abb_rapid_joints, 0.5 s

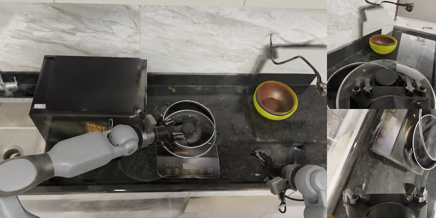R joints -138 11 125 110 8 16 -72, 430 -410 171, 52 26 -82, 73 36 58, 86. L joints -58 -64 92 -96 -118 5 5, 565 -169 206, 38 -81 -44, -88 -47 10, 53. Camera 3 -1 1250, 53 -6 -85, -3 -100 5
T_ROB_R: MoveAbsJ [-138.1,10.8,125.0,110.0,8.2,16.1,-71.9], vmax, fine, tool0;
T_ROB_R: g_MoveTo 86.4;
T_ROB_L: MoveAbsJ [-57.6,-64.5,92.3,-96.5,-118.4,5.3,4.9], vmax, fine, tool0;
T_ROB_L: g_MoveTo 53.2;

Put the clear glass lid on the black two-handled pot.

T_ROB_R: g_MoveTo 87.6;
T_ROB_L: MoveAbsJ [-64.9,-78.9,100.7,-89.4,-129.0,1.2,-4.3], vmax, fine, tool0;
T_ROB_L: g_MoveTo 33.7;
